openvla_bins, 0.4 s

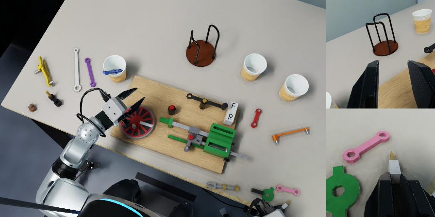R 342 293 885, 79 -35 51, 54 79 -29, 8. L -70 -38 845, 74 -60 30, 63 78 0, 28. Camera 944, 0 -33 -94

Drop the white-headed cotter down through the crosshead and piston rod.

121 114 102 123 128 122 0 128 128 128 128 128 128 94
